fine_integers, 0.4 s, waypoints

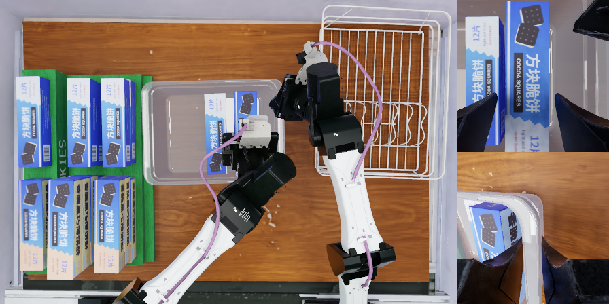R 562 -110 109, 44 40 -81, 3 -90 -43, 17. L 468 -37 123, 75 4 -66, 3 -100 -3, 68. Camera 452 8 971, -2 0 -100, 2 -100 0
56224,-10955,10924,-26315,923,-6248,1716,46809,-3735,12283,-28297,-277,-12796,6754

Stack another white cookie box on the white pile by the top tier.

56105,-11040,10643,-26439,1017,-6229,0,46500,-4001,10181,-28346,-411,-12773,6796
